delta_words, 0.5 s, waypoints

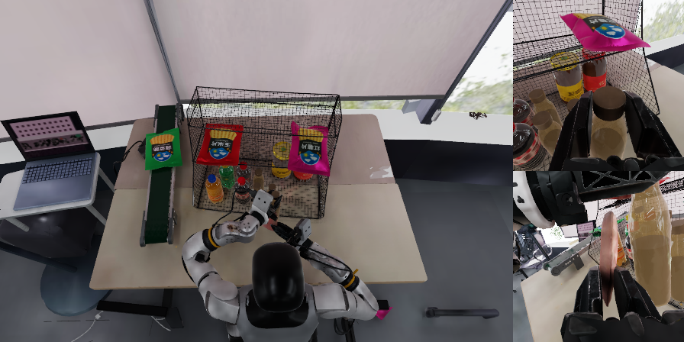R 49 941 409, -80 1 60, 57 35 74, 10. L 53 879 489, 55 19 81, 83 0 -56, 27. Camera 1129, -1 83 55, 100 1 0

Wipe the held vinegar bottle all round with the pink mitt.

R right 2 away 2 cw 1 close 10 L right 2 up 2 near 1 tipaway 0 close 27
